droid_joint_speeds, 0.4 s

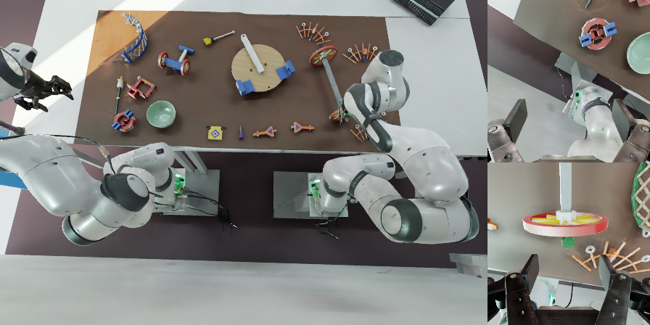R joints 7 -51 -11 -163 -15 113 -8, 289 -449 161, 1 -9 -100, 26 -96 9, 68. L joints 19 -50 19 -129 13 82 7, 168 651 367, 1 -1 -100, 51 -86 1, 88. Camera -219 11 1142, 25 1 -97, 3 -100 0

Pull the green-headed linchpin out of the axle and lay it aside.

[-0.01, 0.01, 0.02, 0.00, 0.01, 0.01, -0.01, 0.24, 0.00, 0.00, 0.00, 0.00, 0.00, 0.00, 0.00, 0.00]
